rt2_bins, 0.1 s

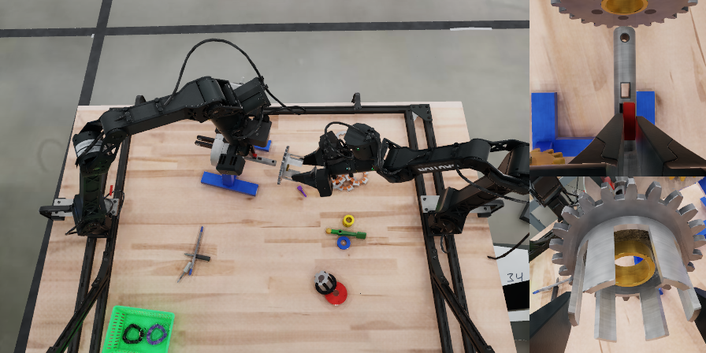R 110 -79 155, 3 93 -36, 84 -22 -50, 67. L 144 44 188, -9 -30 -95, -97 26 1, 6. Camera -276 -16 1053, 38 2 -92, 0 -100 -3

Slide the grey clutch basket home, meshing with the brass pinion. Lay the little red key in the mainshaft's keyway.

0 128 128 128 128 128 128 78 128 128 126 128 128 128 255
